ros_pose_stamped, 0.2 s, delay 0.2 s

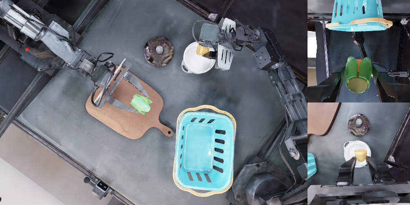R 283 -27 104, -19 45 -87, 91 42 2, 26. L 6 45 222, 0 -99 -17, 100 0 0, 46. Camera -18 -21 912, 7 5 -100, 57 -82 0
right_pose: {position: {x: 0.2825, y: -0.0274, z: 0.1035}, orientation: {x: -0.520, y: -0.816, z: -0.143, w: 0.208}}
right_gripper: {position: 0.0255}
left_pose: {position: {x: 0.0063, y: 0.0446, z: 0.2218}, orientation: {x: 0.540, y: 0.543, z: -0.456, w: 0.454}}
left_gripper: {position: 0.0455}

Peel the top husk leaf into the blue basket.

right_pose: {position: {x: 0.2867, y: -0.0283, z: 0.1051}, orientation: {x: -0.520, y: -0.814, z: -0.146, w: 0.213}}
right_gripper: {position: 0.0198}
left_pose: {position: {x: 0.0063, y: 0.0445, z: 0.2220}, orientation: {x: 0.540, y: 0.543, z: -0.456, w: 0.454}}
left_gripper: {position: 0.0352}
